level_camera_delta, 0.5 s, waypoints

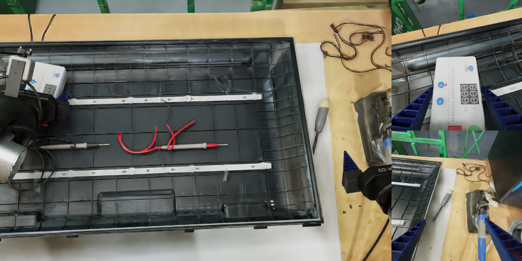R 331 902 256, -12 60 79, 99 0 15, 103. L -322 995 416, 10 70 71, 98 5 -19, 85. Camera 1063, 0 95 31, 100 0 0

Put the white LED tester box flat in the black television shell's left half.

L496436466501500500518
